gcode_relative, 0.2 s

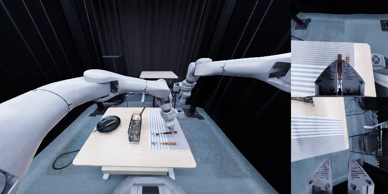R 665 -286 218, 36 -2 -93, 92 -15 36, 73. L 444 -178 84, 4 -31 -95, -100 -4 -3, 14. Base. Camera 37 25 626, 87 0 -50, 0 -100 0

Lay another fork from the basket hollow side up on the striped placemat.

T1 G91 G1 X0.0 Y0.0 Z0.0 A0.0 B0.0 C0.0 S74.2
T2 G91 G1 X9.5 Y2.3 Z-22.5 A5.6 B-5.5 C-1.3 S0.0
